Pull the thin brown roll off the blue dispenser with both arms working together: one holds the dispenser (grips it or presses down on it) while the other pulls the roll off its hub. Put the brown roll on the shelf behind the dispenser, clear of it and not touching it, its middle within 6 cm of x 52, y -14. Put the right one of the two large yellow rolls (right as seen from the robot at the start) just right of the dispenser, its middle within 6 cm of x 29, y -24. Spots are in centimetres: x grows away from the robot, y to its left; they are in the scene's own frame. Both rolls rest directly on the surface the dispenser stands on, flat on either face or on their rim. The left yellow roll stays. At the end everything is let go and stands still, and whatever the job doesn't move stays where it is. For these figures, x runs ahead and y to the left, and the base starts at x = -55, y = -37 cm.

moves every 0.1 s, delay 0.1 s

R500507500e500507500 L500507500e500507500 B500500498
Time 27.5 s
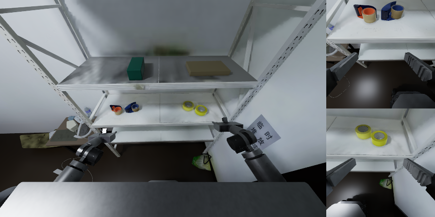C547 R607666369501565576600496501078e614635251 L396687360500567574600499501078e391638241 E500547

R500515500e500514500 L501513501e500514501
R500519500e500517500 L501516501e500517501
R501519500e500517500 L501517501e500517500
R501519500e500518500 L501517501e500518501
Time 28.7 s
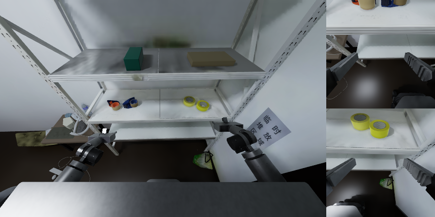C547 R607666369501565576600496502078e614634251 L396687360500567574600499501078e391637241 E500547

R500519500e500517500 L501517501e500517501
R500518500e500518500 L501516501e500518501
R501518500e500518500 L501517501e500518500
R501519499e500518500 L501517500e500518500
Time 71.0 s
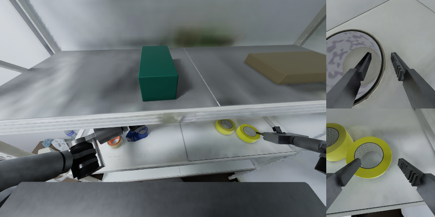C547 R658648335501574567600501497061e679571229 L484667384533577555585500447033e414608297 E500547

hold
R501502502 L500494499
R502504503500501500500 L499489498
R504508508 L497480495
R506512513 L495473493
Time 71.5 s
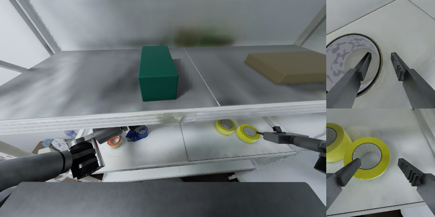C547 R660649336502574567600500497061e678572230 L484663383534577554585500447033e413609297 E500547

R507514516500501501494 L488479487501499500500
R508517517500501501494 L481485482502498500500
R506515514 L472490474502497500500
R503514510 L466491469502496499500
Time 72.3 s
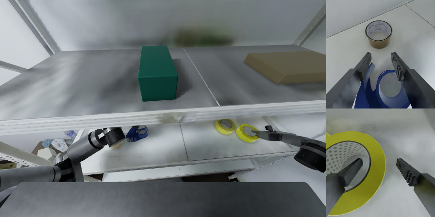C547 R664663346502574567600501496056e675585237 L462648361530573562590501456033e395624282 E500547

R500511503 L481497481
R499507502 L488499489501499500500
R500504501 L494499495e505507488
Le509505492
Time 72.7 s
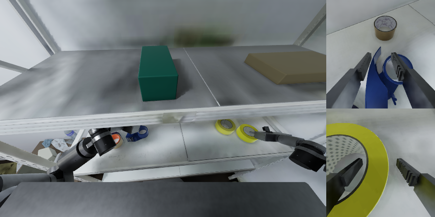C547 R664666347502574567600501496056e674588238 L456647355528572564591501458033e391628276 E500547

hold
hold
hold
R500500500500500500460
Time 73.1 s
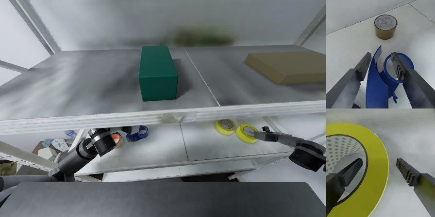C547 R664666347502574567600501496056e674588238 L456647355528572564591502458033e393629274 E500547

R499500500500500500460
R500500500500500500465
R500501500500500500473
R500500500500500500473
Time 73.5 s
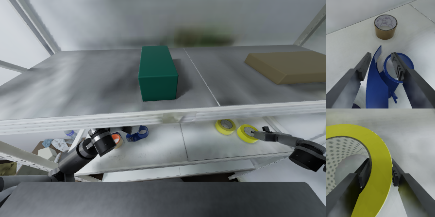C547 R664666347502574567600501496027e674588238 L456647355528572564591502458033e393629274 E500547

R500500500500500500473
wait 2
R500496500
R500491500
R501480500
R500470501
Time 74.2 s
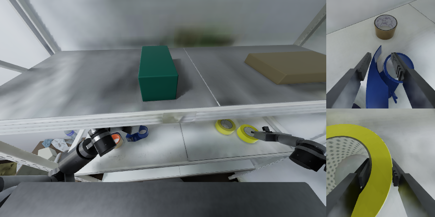C547 R663664347502575566600501496027e674587238 L456647355528572564591502458033e393629274 E500547

R501467501
R501468501
R501477500
R500486500
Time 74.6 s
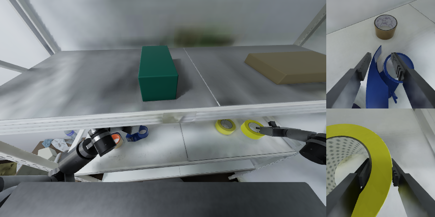C547 R663651347502575566600500496027e677580237 L456647355528572564591502458033e393629274 E500547

R500494500
hold
hold
hold
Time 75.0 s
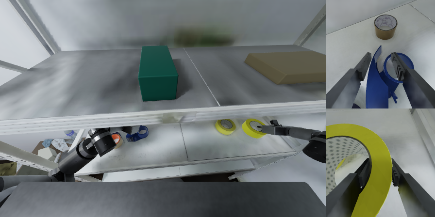C547 R663649347502575566600500496027e677578237 L456647355528572564591502458033e393629274 E500547

R494500500
R488500500500498500490
R474500500500495500490
R462500499500494500490
R450500499500493500490
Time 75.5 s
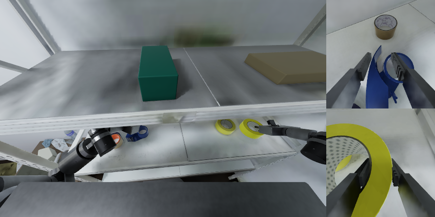C547 R656648346500575566600500501027e677580238 L456647355528572564591502458033e393629274 E500547

R441501498500491500490
R438500498500490500490
R437500499500490500490
R437500499501491501490e482533521
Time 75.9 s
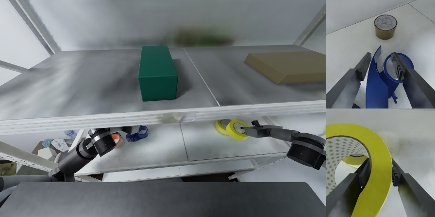C547 R631649346491575565599499514027e673589244 L456647355528572564591502458033e393629274 E500547

R437500498501491501490e478534522
R436501498500490500490
R436500499500490500490
R437499499500490500490
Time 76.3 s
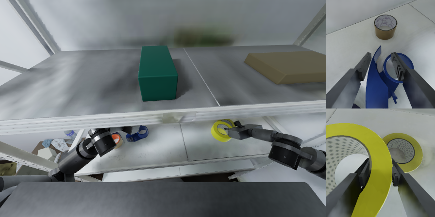C547 R603649345481575564596500529027e664601255 L456647355528572564591502458033e393629274 E500547

R437500498500490500490
R436499498500490501490e459527527
R436499498500491501490e456526525
R435500498500493501490
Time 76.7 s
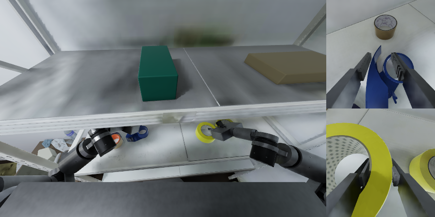C547 R576648344471575560590500543027e649611268 L456647355528572564591502458033e393629274 E500547

R434499498500493500490
R436499498500494500490
R435499497500495501490e445512518
R437499498501496500490e444509514
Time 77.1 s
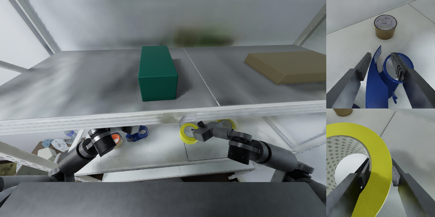C547 R545648343465575557585500552027e626616280 L456647355528572564591502458033e393629274 E500547

R434498497500495500490
R441500497500495500490
R450501498500497501490
R463511498500497501490
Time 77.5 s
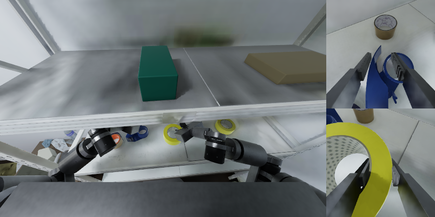C547 R520649342462575555582500557027e607618284 L456647355528572564591502458033e393629274 E500547

R477521499
R489529499
R497535500
R500527500
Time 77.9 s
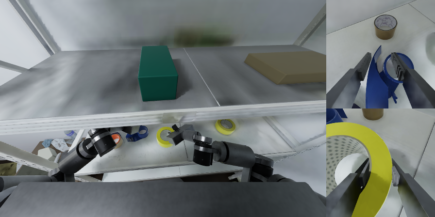C547 R513658342461574554581501558027e601619283 L456647355528572564591502458033e393629274 E500547

R500516500
R500511500
R500509499
R500505499
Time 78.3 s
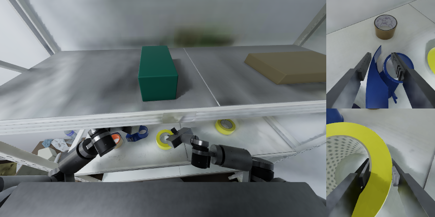C547 R513665342460574554581501558027e602621280 L456647355528572564591502458033e393629274 E500547

hold
hold
hold
R500500500500500500528
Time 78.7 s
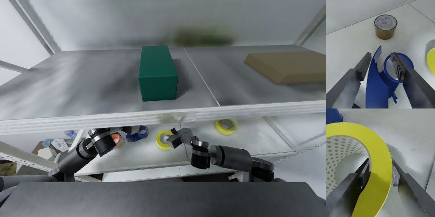C547 R513666342460574554581501558027e602621280 L456647355528572564591502458033e393629274 E500547

R500500500500500500528
R500501500500500500518
hold
hold
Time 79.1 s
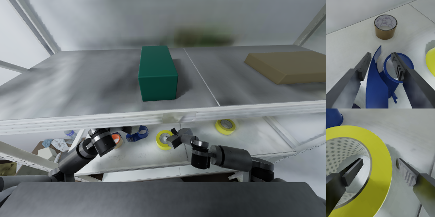C547 R513666342460574554581501558054e602621280 L456647355528572564591502458033e393629274 E500547

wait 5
R501495499
R502491498
R503481495
R505471493
R507470491
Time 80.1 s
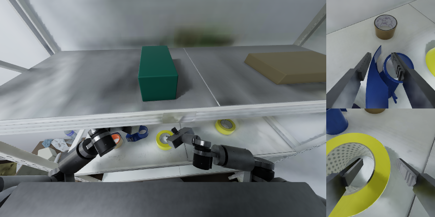C547 R514660340460574554581501558054e602620281 L456647355528572564591502458033e393629274 E500547

R508471488
R507481491
R504489495
R502495498
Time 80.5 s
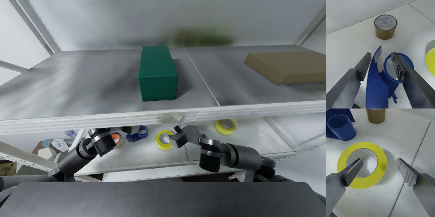C547 R517649336460574554581501558054e603619282 L456647355528572564591502458033e393629274 E500547

hold
hold
hold
hold
